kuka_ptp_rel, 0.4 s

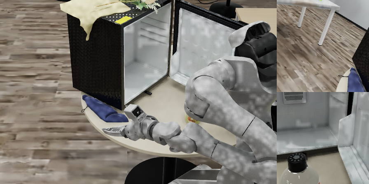R joints -142 4 8 -155 4 -16 7, 349 -266 238, 93 -1 -38, -1 -100 0, 119. L joints 141 -18 -10 -168 -17 31 -11, 352 270 294, 93 2 -37, 15 -94 30, 119. Camera -755 1019 1363, 65 -50 -58, -61 -79 0

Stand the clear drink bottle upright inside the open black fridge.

R: PTP_REL {A1 2.94, A2 -1.10, A3 -2.77, A4 16.46, A5 -2.61, A6 15.30, A7 0.86}
